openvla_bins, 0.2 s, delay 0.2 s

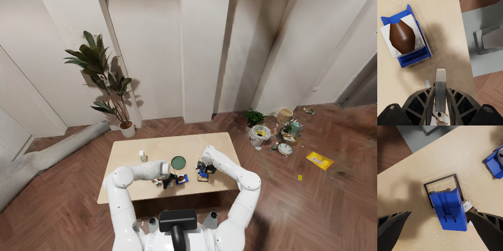R 140 356 1217, 0 68 73, -92 -28 26, 79. L -152 447 1192, 9 68 73, -12 74 -67, 14. Camera 1257, 0 -68 -73

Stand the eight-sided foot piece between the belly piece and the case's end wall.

128 128 128 128 128 128 255 133 123 130 127 147 150 0
